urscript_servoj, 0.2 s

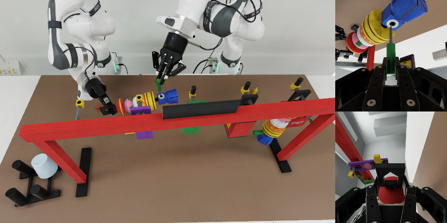R joints 5 -10 0 -153 143 118 -62, 558 -233 224, 80 60 4, -4 12 -99, 47. L joints -38 -5 -7 -117 8 156 -12, 526 -42 343, 56 -40 -72, 59 81 1, 15. Camera 1047 -42 876, -58 3 -81, 3 100 2
servoj([0.0807, -0.1661, 0.0051, -2.6657, 2.5023, 2.0614, -1.0747]) # right
rq_move(120) # right
servoj([-0.6575, -0.0865, -0.1281, -2.0377, 0.1444, 2.7167, -0.2128]) # left
rq_move(210) # left

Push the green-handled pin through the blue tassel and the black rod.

rq_move(236) # right
servoj([-0.6424, -0.1223, -0.1328, -2.1164, 0.2086, 2.8205, -0.2838]) # left
rq_move(255) # left
